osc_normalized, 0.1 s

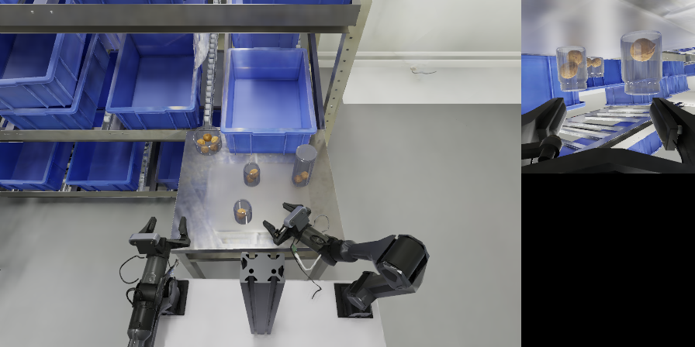R 235 -49 93, 65 69 -31, -72 70 5, 79. L 188 293 143, 99 -3 -10, 2 100 -9, 79. Camera -192 5 1004, 55 0 -84, 1 -100 0

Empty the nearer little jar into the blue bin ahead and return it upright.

[-0.008, 0.097, -0.080, -0.013, -0.004, 0.044, -1.00, 0.000, 0.000, 0.000, 0.000, 0.000, 0.000, -1.00]
